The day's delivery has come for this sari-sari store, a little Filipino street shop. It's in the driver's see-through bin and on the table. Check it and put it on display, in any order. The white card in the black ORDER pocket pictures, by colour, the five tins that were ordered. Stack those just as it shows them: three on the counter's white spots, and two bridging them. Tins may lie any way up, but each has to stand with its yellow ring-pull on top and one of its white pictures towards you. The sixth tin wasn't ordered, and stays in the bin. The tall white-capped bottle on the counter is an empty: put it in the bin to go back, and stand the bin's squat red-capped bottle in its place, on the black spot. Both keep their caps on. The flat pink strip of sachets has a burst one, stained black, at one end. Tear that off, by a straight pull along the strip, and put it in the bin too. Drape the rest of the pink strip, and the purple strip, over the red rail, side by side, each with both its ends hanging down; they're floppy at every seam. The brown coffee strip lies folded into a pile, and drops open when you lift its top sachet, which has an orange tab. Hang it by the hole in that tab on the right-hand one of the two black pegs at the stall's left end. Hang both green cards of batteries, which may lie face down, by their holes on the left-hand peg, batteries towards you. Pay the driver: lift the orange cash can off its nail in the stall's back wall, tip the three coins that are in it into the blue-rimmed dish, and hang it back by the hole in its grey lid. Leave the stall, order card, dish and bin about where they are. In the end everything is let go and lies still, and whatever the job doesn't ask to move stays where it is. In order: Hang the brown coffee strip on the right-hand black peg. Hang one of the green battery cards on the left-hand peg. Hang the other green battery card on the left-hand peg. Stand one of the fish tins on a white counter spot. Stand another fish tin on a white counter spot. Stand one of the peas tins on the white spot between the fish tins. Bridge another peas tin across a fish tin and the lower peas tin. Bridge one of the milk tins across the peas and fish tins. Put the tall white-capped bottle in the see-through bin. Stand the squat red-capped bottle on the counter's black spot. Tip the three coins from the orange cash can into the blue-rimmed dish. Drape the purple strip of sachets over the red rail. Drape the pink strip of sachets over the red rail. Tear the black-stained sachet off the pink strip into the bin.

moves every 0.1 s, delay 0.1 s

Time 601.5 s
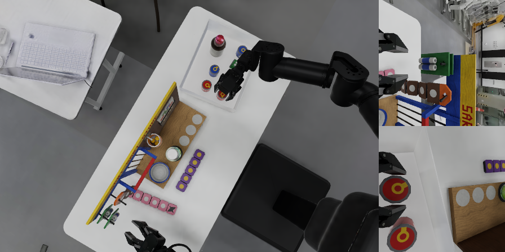C583 R534778315471586459419501559054e622693305 L449729186422545544549499587040e551701100

R500502500500500500470
R501501501500500500470
R501501501500500500480
R501501500500500500481
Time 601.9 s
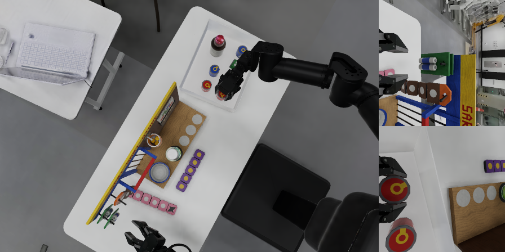C583 R534778315471586459419501559044e622693305 L449729186422545544549499587040e551701100

R500501500500500500481
R500500500
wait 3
R500497500
R500494500
R500479500500502500490
